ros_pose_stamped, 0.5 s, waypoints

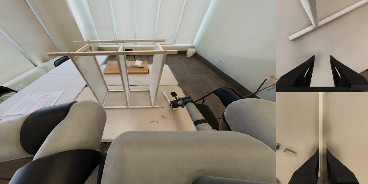R 526 -280 25, 47 12 -88, 26 -97 0, 16. L 384 451 68, 35 -24 -90, -45 -89 7, 46. Base. Camera 65 60 678, 70 1 -71, 0 -100 0
right_pose: {position: {x: 0.5258, y: -0.2801, z: 0.0246}, orientation: {x: -0.961, y: -0.125, z: -0.246, w: 0.031}}
right_gripper: {position: 0.0159}
left_pose: {position: {x: 0.3841, y: 0.4513, z: 0.0678}, orientation: {x: 0.951, y: -0.220, z: 0.203, w: 0.082}}
left_gripper: {position: 0.0455}
base: {forward: 0.0000, left: 0.0000, turn_left: 0.000}

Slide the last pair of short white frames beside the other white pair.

right_pose: {position: {x: 0.5189, y: -0.2733, z: 0.0586}, orientation: {x: -0.960, y: -0.133, z: -0.244, w: 0.035}}
right_gripper: {position: 0.0000}
left_pose: {position: {x: 0.3936, y: 0.3195, z: 0.0738}, orientation: {x: 0.895, y: -0.384, z: 0.189, w: 0.126}}
left_gripper: {position: 0.0457}
